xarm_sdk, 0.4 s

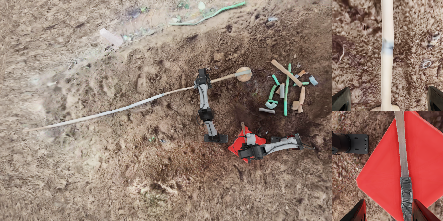R -41 16 297, 18 30 -94, 4 -95 -30, 45. L 469 322 177, 24 1 -97, 94 25 23, 75. Camera 2 -2 1916, 12 36 -92, 4 -93 -36
right.set_servo_cartesian([-40.6, 16.0, 296.8, -162.5, -10.5, -0.6])
right.set_gripper_position(394)
left.set_servo_cartesian([468.8, 321.7, 176.9, 166.6, 3.0, 104.0])
left.set_gripper_position(653)

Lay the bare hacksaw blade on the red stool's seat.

right.set_servo_cartesian([-39.4, 18.4, 308.3, -159.6, -9.4, -1.6])
right.set_gripper_position(396)
left.set_servo_cartesian([469.0, 322.0, 177.7, 166.4, 3.1, 104.0])
left.set_gripper_position(660)
